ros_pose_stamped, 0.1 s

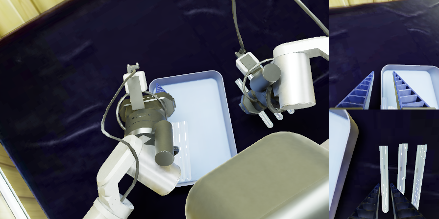R 241 -279 21, 14 3 -99, 1 -100 -3, 24. L 402 -62 94, 64 -39 -66, -40 -90 16, 40. Camera 143 60 1120, 18 -12 -98, -54 -84 0
right_pose: {position: {x: 0.2413, y: -0.2785, z: 0.0211}, orientation: {x: -0.998, y: -0.002, z: -0.069, w: 0.014}}
right_gripper: {position: 0.0243}
left_pose: {position: {x: 0.4023, y: -0.0618, z: 0.0937}, orientation: {x: 0.898, y: -0.155, z: 0.381, w: 0.153}}
left_gripper: {position: 0.0401}

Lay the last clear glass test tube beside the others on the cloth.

right_pose: {position: {x: 0.2437, y: -0.2778, z: 0.0441}, orientation: {x: -0.997, y: -0.003, z: -0.072, w: 0.015}}
right_gripper: {position: 0.0247}
left_pose: {position: {x: 0.4024, y: -0.0620, z: 0.0939}, orientation: {x: 0.898, y: -0.156, z: 0.381, w: 0.153}}
left_gripper: {position: 0.0404}
